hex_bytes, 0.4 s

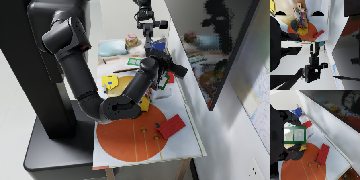R 142 767 825, 14 89 43, -48 44 -76, 90. L 74 679 935, 0 59 -81, -16 -80 -58, 23. Camera 1032, 0 71 70, 100 0 0

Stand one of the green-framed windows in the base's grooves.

8008008008008008008B889575F8C06C38367EDC66
